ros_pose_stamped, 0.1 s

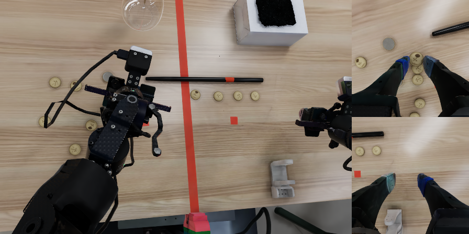R 287 -262 90, 49 -3 -87, -7 -100 0, 33. L 356 134 36, 47 -11 -87, -26 -97 -1, 23. Camera 151 201 701, 20 -24 -95, -6 -97 23
right_pose: {position: {x: 0.2869, y: -0.2620, z: 0.0905}, orientation: {x: 0.966, y: -0.031, z: 0.256, w: 0.010}}
right_gripper: {position: 0.0335}
left_pose: {position: {x: 0.3563, y: 0.1345, z: 0.0364}, orientation: {x: 0.959, y: -0.128, z: 0.251, w: 0.026}}
left_gripper: {position: 0.0235}

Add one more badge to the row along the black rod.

right_pose: {position: {x: 0.2868, y: -0.2621, z: 0.0904}, orientation: {x: 0.966, y: -0.031, z: 0.256, w: 0.010}}
right_gripper: {position: 0.0329}
left_pose: {position: {x: 0.3505, y: 0.0933, z: 0.0367}, orientation: {x: 0.953, y: -0.169, z: 0.248, w: 0.041}}
left_gripper: {position: 0.0121}
